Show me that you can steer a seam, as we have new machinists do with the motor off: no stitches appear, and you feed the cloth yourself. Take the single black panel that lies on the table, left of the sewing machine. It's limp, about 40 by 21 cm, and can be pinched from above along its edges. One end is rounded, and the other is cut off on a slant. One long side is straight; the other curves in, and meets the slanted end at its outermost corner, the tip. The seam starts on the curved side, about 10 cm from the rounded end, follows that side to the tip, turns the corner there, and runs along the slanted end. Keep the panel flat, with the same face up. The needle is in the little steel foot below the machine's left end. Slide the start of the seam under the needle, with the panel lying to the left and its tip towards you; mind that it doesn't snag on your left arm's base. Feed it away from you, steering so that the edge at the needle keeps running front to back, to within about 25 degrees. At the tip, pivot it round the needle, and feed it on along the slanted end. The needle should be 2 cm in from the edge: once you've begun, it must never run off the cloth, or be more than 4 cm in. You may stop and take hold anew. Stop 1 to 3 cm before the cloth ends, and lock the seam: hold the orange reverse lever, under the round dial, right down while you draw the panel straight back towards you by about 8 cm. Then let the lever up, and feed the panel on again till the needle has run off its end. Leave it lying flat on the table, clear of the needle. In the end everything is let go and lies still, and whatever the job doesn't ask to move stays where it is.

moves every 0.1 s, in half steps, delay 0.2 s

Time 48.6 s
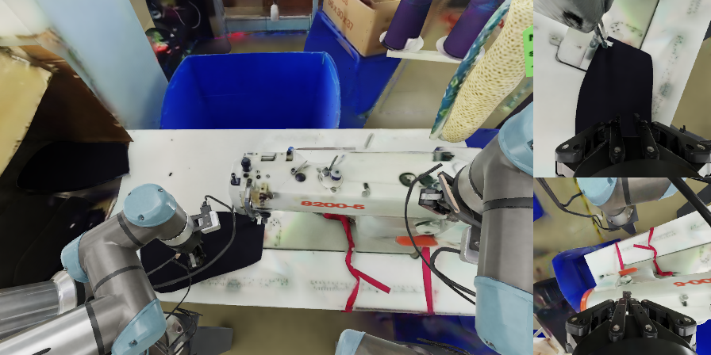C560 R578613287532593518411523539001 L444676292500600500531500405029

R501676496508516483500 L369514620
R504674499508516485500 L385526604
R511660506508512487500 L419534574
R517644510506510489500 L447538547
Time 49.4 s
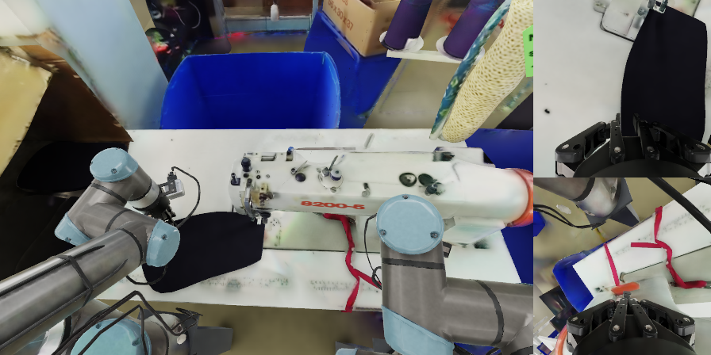C560 R579651288545587517420531551000 L420681314500600500531500405029

R515536512
R509522507
R504512503
R502506500
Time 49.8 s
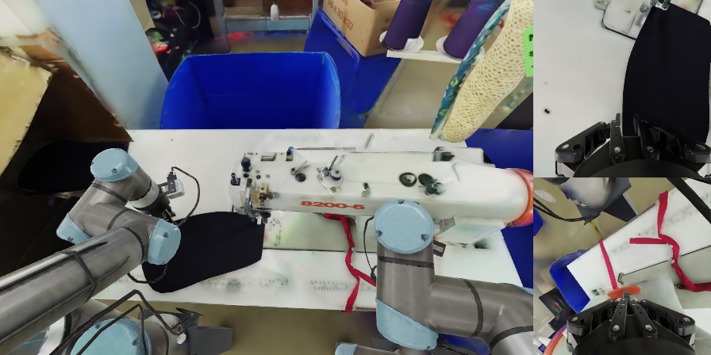C560 R582659290546587518420531552000 L420682315500600500531500405029

hold
hold
hold
hold
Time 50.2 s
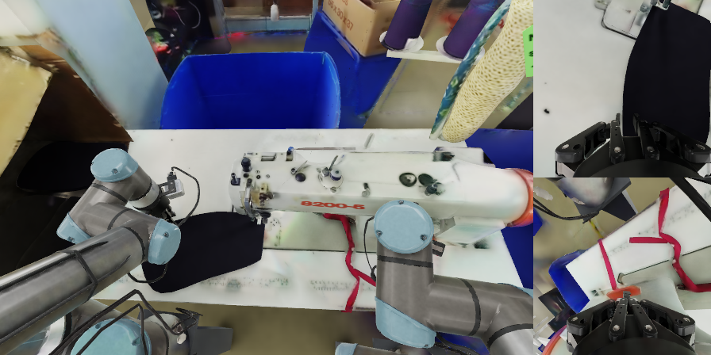C560 R582660290546587518420531552000 L420682315500600500531500405029

hold
L498506502500498500500
L496514501
L496520501
L496522501
L498520502
L498518502
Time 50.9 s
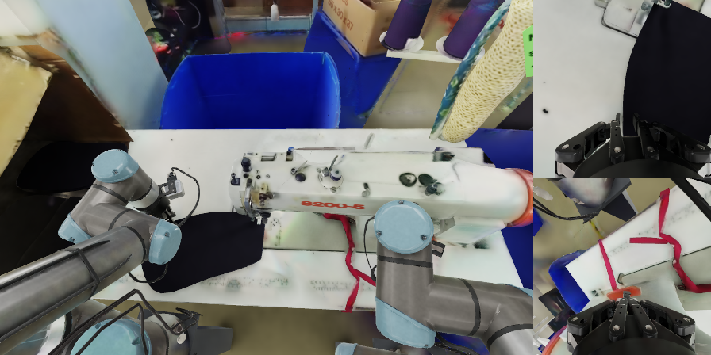C560 R582660290546587517420531552000 L419683315500600500532500405029

L500512500500498500470
L500508500500498500470
L500506500500498500470
hold
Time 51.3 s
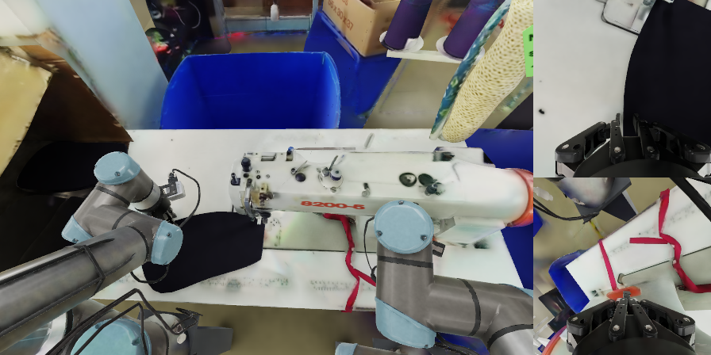C560 R582660290546587517420531552000 L419685315500600500532500405029

L500502500500500500484
L500500500500500500491
L500500500500500500491
L500500500500500500491
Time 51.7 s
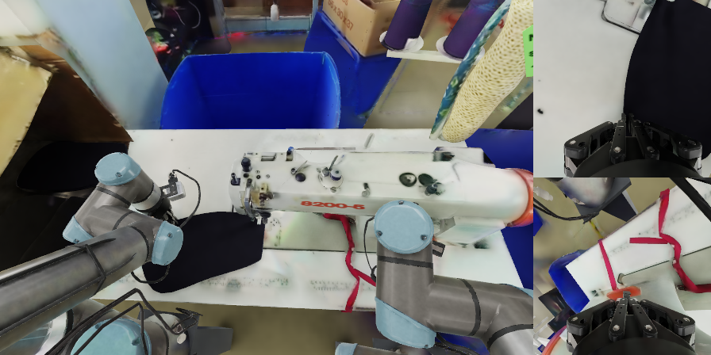C560 R582660290546587517420531552000 L419686315500600500533500406009

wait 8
L501496506
L503494510
L504494527
L505494541
L506496559
L508498572
L509498580
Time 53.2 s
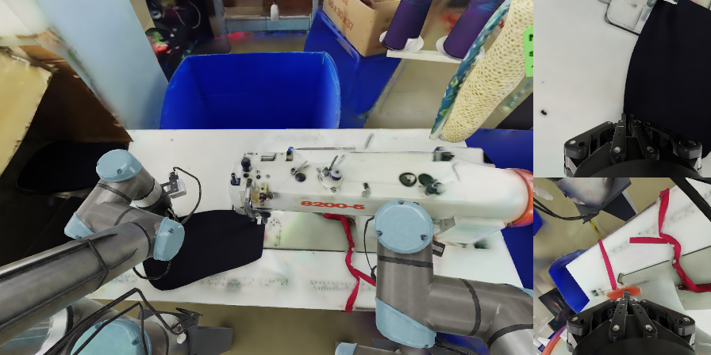C560 R582660290546587518420531552000 L419685318500600500533500406009

L511498586
L510500588
L510500590
L509500584
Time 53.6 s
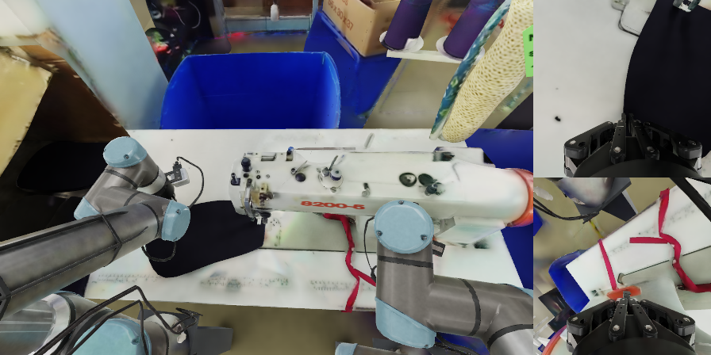C560 R582660290546587518420531552000 L420685327500600500533500406009

L507500580
L506500563
L504500549
L502500533
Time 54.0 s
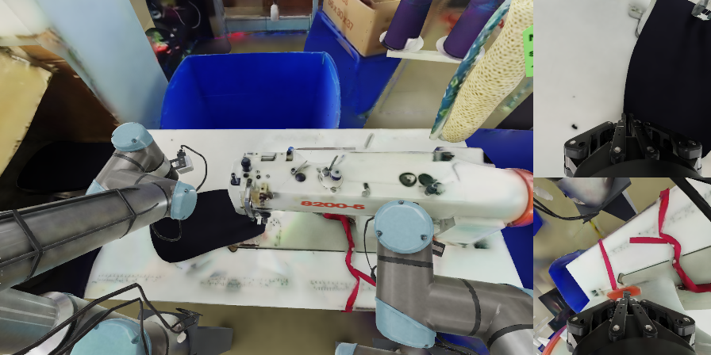C560 R582660290546587517420531552000 L422685337500600500533500406009

L502500518
L501500510
L499500506
hold
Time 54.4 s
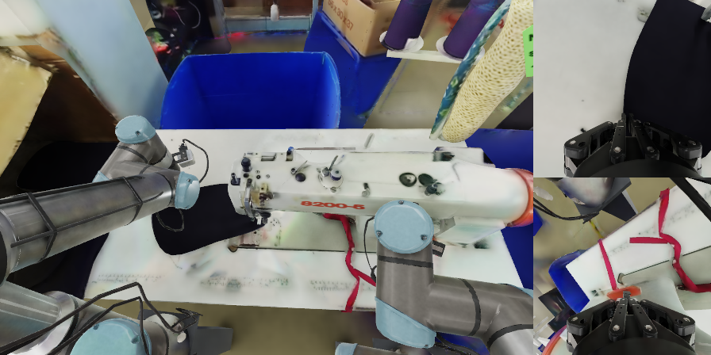C560 R582660290546587517420531552000 L422685341500600500533500406009

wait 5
R502506500
R502512500
R504526501
R504536501
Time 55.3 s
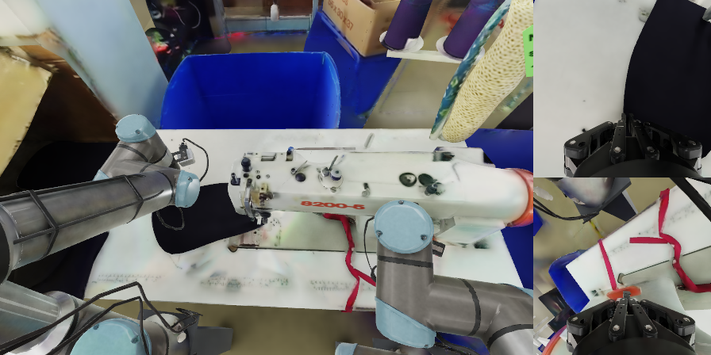C560 R582660290546587517420531552000 L422685342500600500533500406009

R502538500
R502536500
R500526500
R500518500
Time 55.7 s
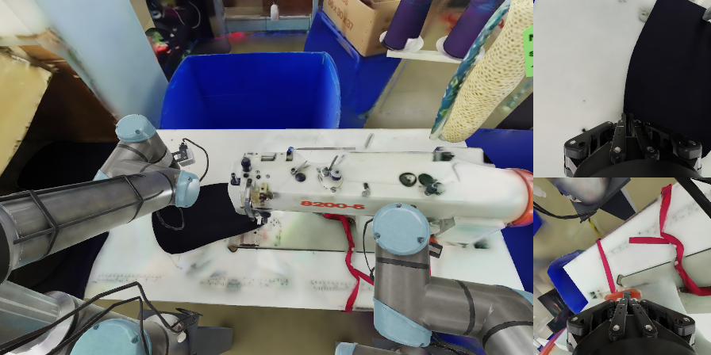C560 R583663290546587517420531552000 L422685342500600500533500406009

R500510500
R500504500
hold
hold
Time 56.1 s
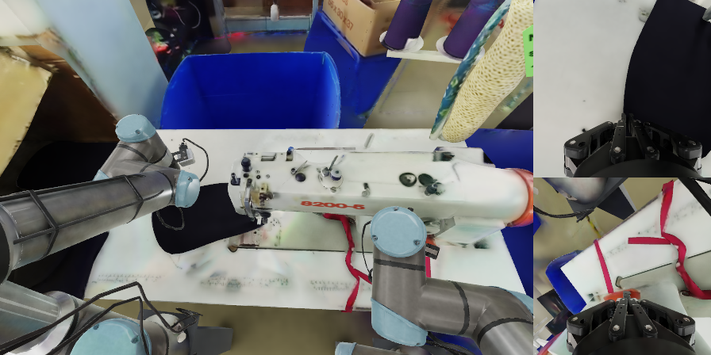C560 R583666290546587517420531552000 L422685342500600500533500406009

hold
R500506500
R500512500
R500518500
R500522500
R500518500
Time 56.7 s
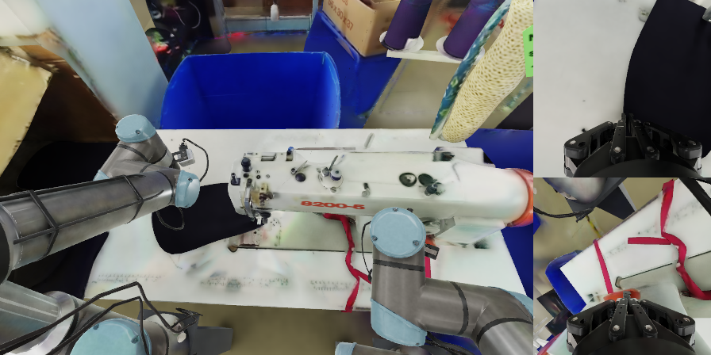C560 R583667290546587517420531552000 L422685342500600500533500406009

R500512500
R500506500
hold
hold
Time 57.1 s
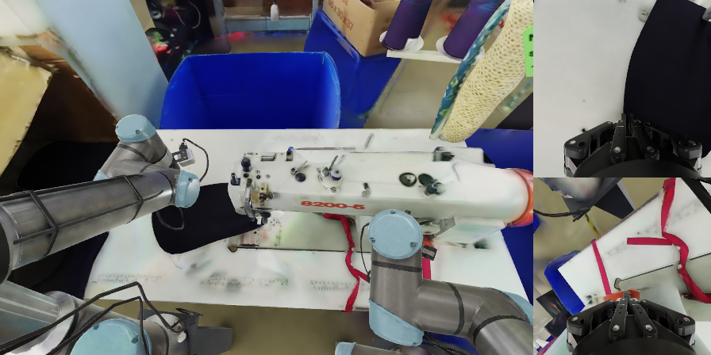C560 R583669290546587517420531552000 L422685342500600500533500406009

hold
hold
R500502500
hold
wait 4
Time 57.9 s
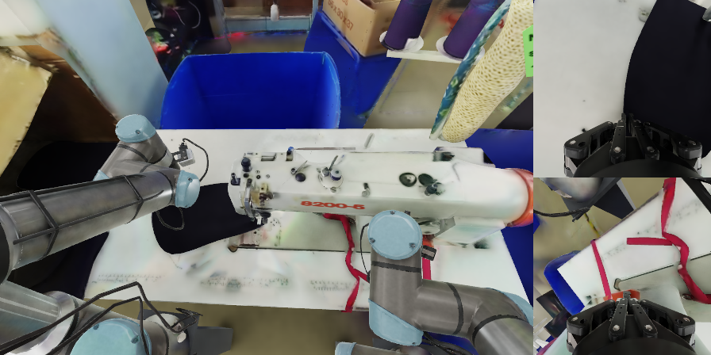C560 R583669290546587517420531552000 L422685342500600500533500406009

L501500492
L502500486
L500500472
L497500459
L495500445
L495500433
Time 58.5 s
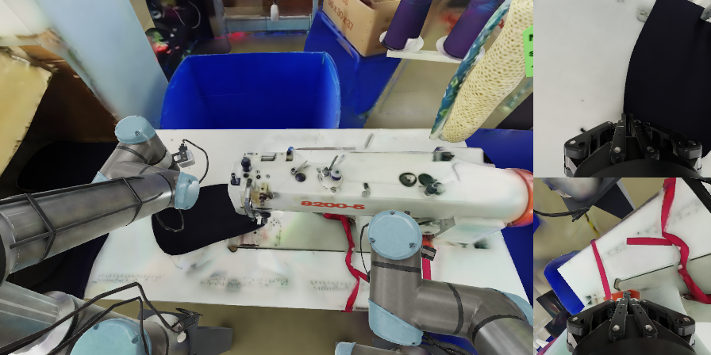C560 R583669290546587517420531552000 L422685340500600500533500406009

L494500425
L493500420
L492500424
L493500428
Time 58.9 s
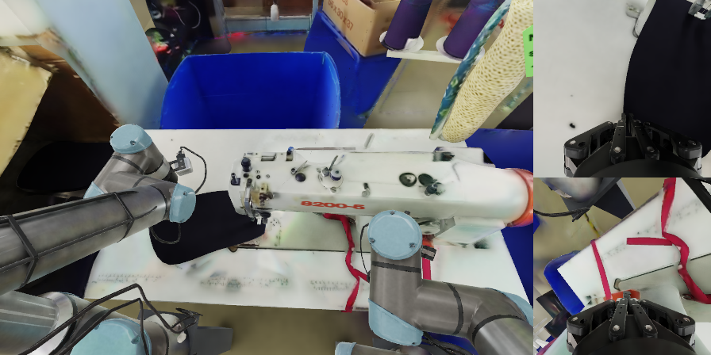C560 R583669290546587517420531552000 L421685333500600500533500406009

L496502443
L496502455
L498502471
L498502482
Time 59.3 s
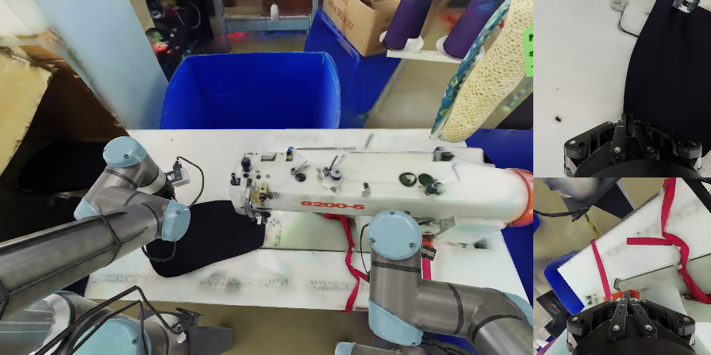C560 R583669290546587517420531552000 L421685325500600500533500406009

L499500490
L499500494
hold
hold
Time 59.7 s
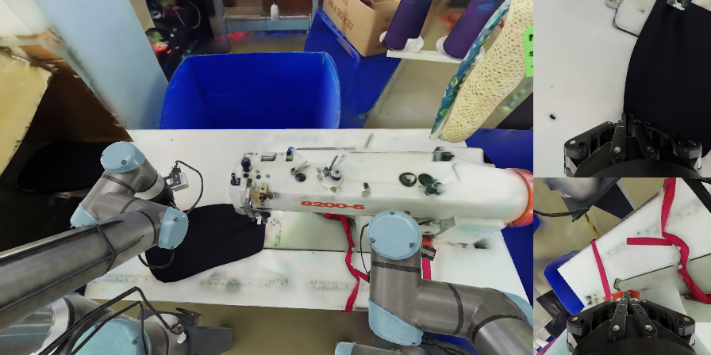C560 R583669290546587517420531552000 L420685322500600500533500406009

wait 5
R500490500
R500482500
R500462500
R500444500
R491428493
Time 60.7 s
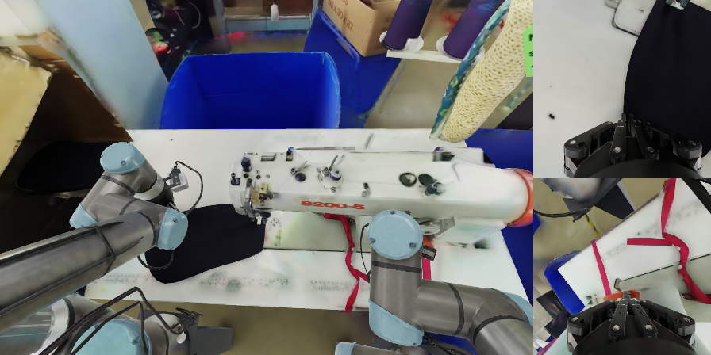C560 R583669290546587517420531552000 L420685322500600500533500406009

R480420485
R465414473 L501500508
R454410464 L502500516
R447410457500500498540 L505500535
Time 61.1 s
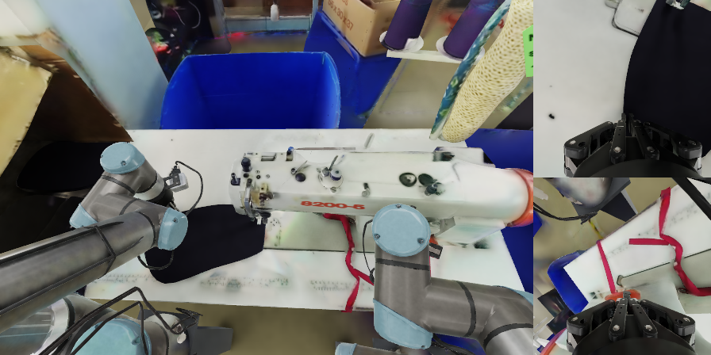C560 R582661289546587517420531552000 L420685322500600500533500406009

R442412454500500498540 L505500553
R449424459500500500540 L506500573
R458438466500500500540 L506500588
R473458476500500500540 L507500598
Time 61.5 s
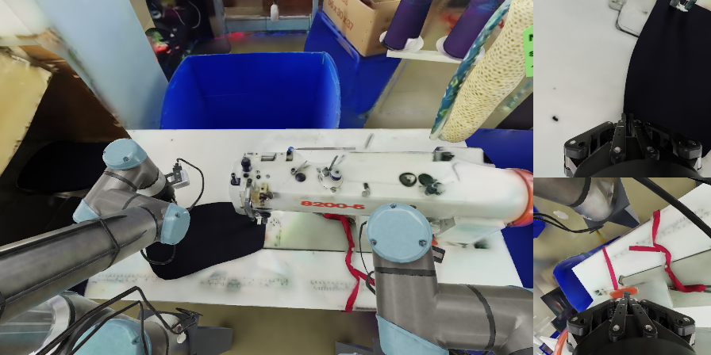C560 R576651285546587517420532552006 L421685325500600500533500406009

R484474486500500500540 L508500602500502500491
R491486493500500500540 L508500604
R496492497500500500540 L508500606
R498494500500500500540 L508502606
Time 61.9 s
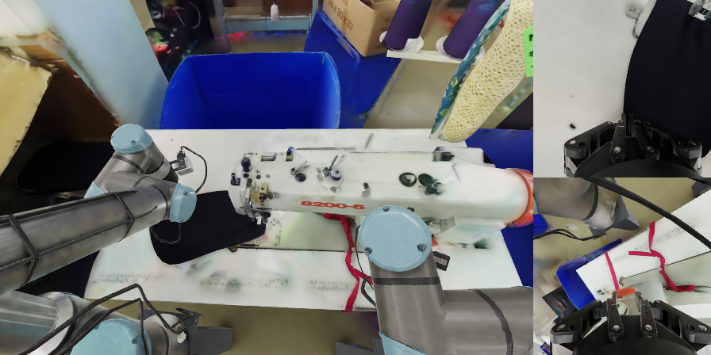C560 R572645281546587517420532552044 L422685336500600500533500405009

R500496500500500500527 L508502606
R500498502502500500512 L507502600
R500500502502500500507 L508502594
L504500575
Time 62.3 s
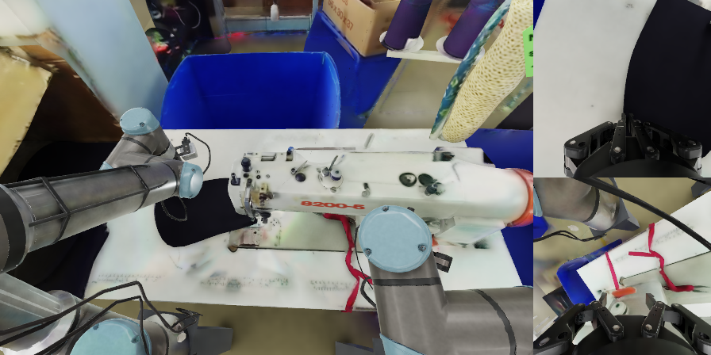C560 R571644281546587517420532551083 L423685349500600500532500405009

L504500559
L501500538
L501500524
L498500512
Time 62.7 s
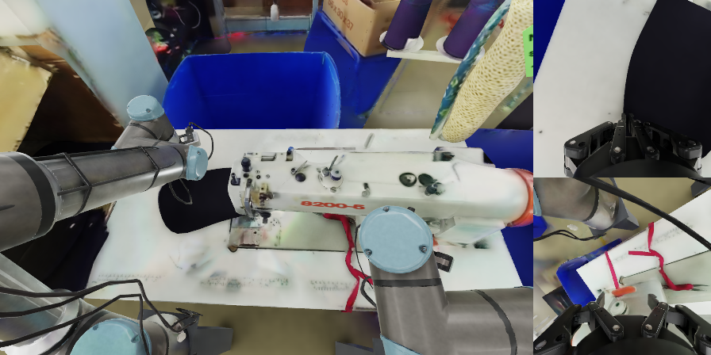C560 R571644281546587518420531552087 L424685358500600500532500405009

L499502506
hold
hold
hold
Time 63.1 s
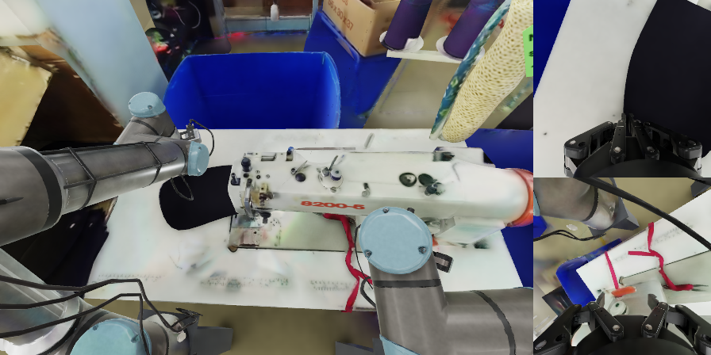C560 R571644281546587518420531552087 L424685360500600500532500405009

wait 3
L500498500500500500521
L500498500500500500521
L500488500500500500521
L500478500500500500521
L500454500500500500511
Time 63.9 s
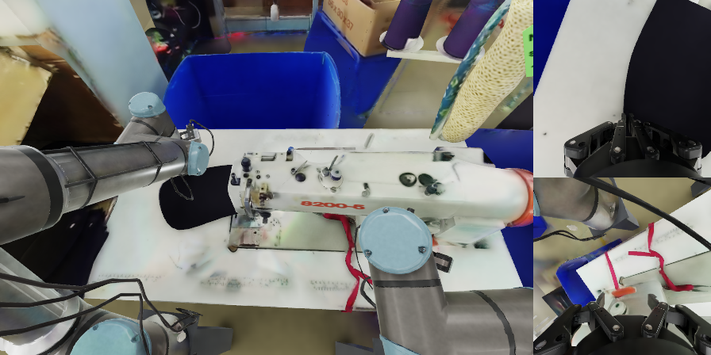C560 R571644281546587518420531552087 L424685361500600500532500405013

L498434500
L493410491500500500540
L486392482500500500540
L476374469500500500540
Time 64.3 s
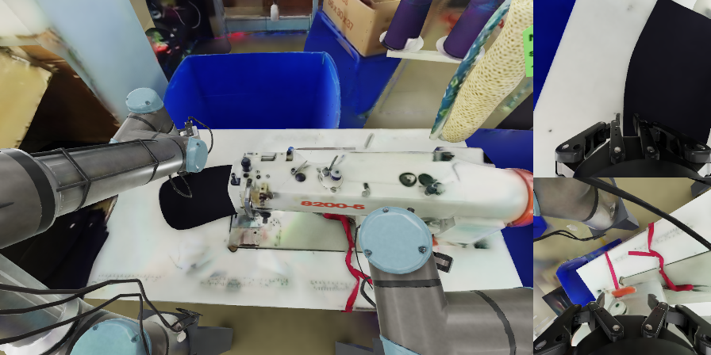C560 R571644281546587518420531552087 L424681360500600500532500405029

L465362457500500500540
L458356450500500500540
L455354445500500500529
L460376450500500500518
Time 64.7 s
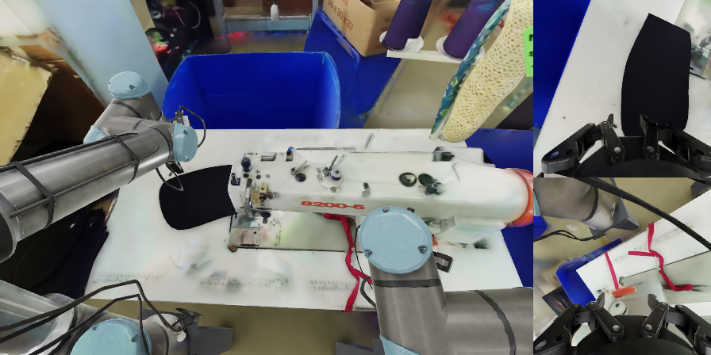C560 R571644281546587518420531552087 L421667358500600500532500405064

L467396457500500500518
L478430471500500500506
L486456482
L493476489
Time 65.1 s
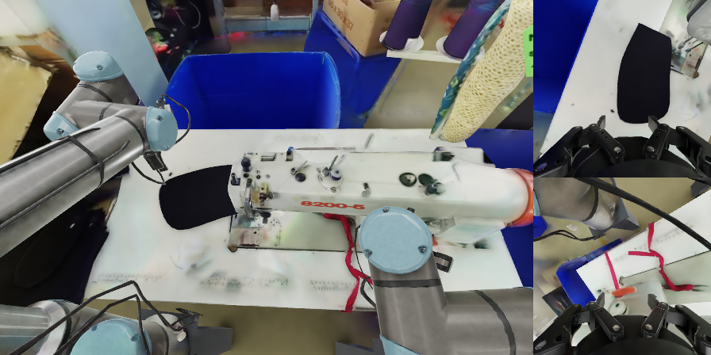C560 R571644281546587518420531552087 L417652352500600500532500405087

L497488496
L498494498
hold
hold
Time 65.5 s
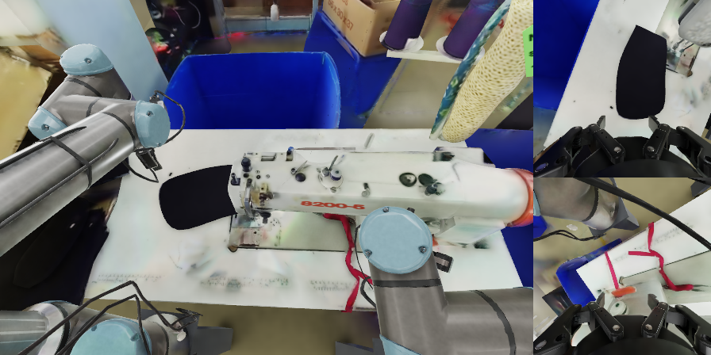C560 R571644281546587518420531552087 L415648350500600499532499405087

hold
hold
hold
hold
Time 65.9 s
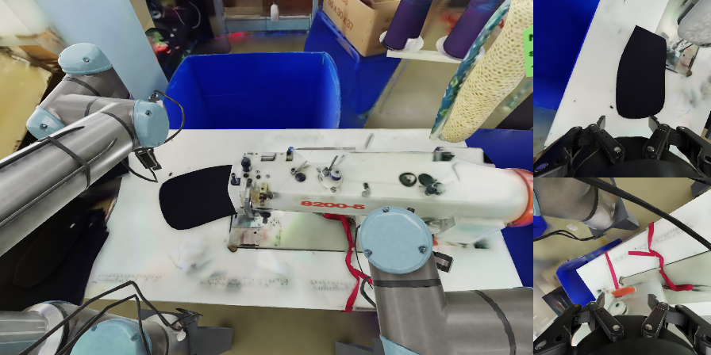C560 R571644281546587518420531552087 L415647350500600500532500405087

hold
hold
hold
hold
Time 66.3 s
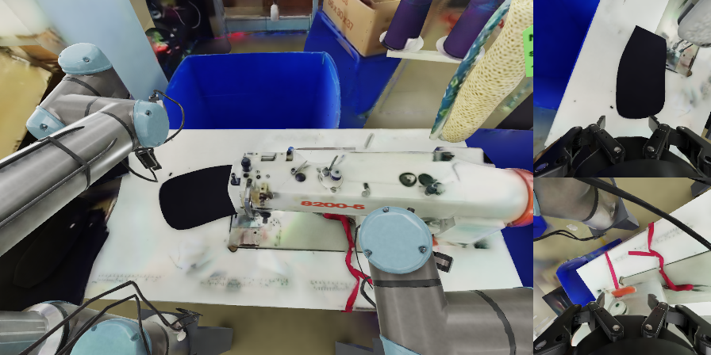C560 R571644281546587518420531552087 L415647350500600500532500405087

hold
hold
hold
hold
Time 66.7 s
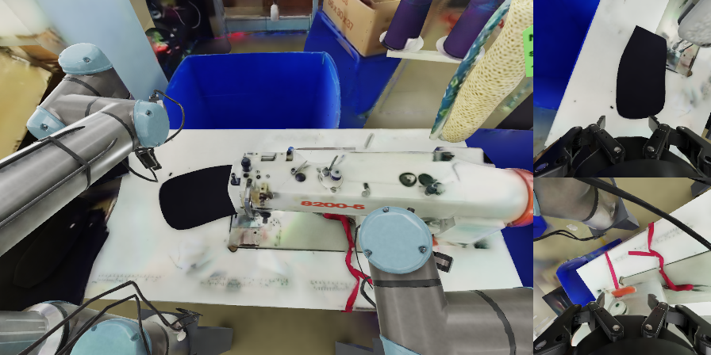C560 R571644281546587518420531552087 L415647350500600500532500405087

hold
hold
hold
hold
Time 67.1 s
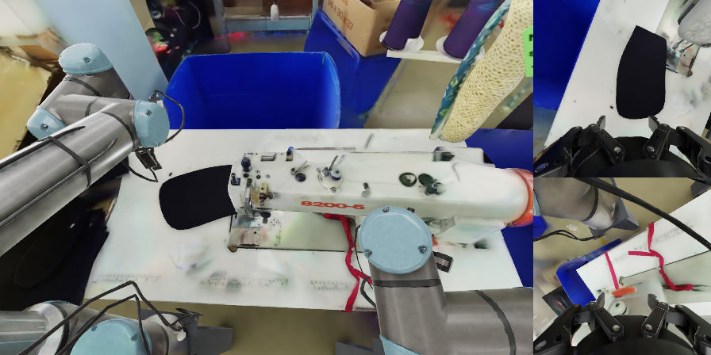C560 R571644281546587518420531552087 L415647350500600500532500405087

done
